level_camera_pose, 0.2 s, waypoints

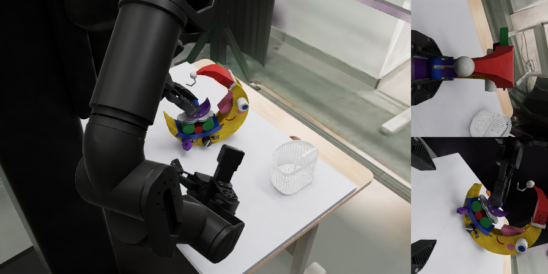R -22 798 750, -25 37 89, 89 46 6, 108. L -29 757 953, 69 70 18, 25 1 -97, 38. Camera 898, 0 68 73, 100 0 0
R495699437475537589589546506108 L493689488569570518525501403038

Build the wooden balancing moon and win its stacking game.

R495699438475537589589546506108 L493689488569571518525500403058
